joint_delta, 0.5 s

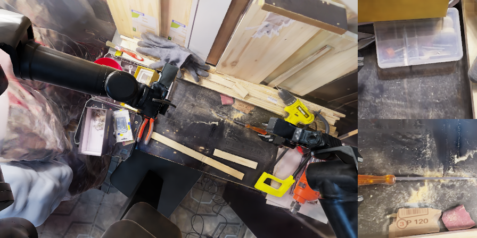R joints -64 -41 89 -84 -8 20 61, 470 -162 67, -8 28 -96, 96 28 0, 40. L joints -63 65 -101 -118 143 14 64, 292 227 57, 0 1 -100, 22 -98 -1, 0. Camera 291 137 718, 1 0 -100, 61 -79 1

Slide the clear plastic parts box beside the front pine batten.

R499499499500500500501501 L519467489561477505462500
